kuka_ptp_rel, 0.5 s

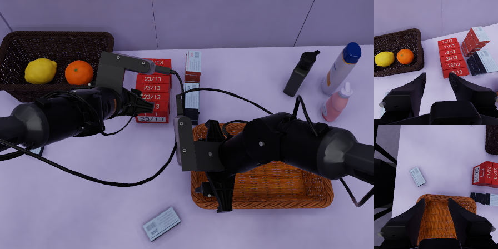R joints 40 93 -49 24 33 -76, 221 -46 123, 5 40 -91, 99 9 9, 53. L joints -35 105 -58 65 23 -79, 401 124 134, 64 1 -77, -16 -98 -15, 54. Camera 32 -19 685, 47 -1 -88, -1 -100 0

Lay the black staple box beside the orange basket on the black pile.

R: PTP_REL {A1 13.44, A2 15.60, A3 -9.28, A4 -2.71, A5 1.92, A6 -3.89}
R: GRIP(54.2)
L: PTP_REL {A1 28.33, A2 -4.18, A3 12.84, A4 19.09, A5 -21.33, A6 -1.30}
L: GRIP(54.6)
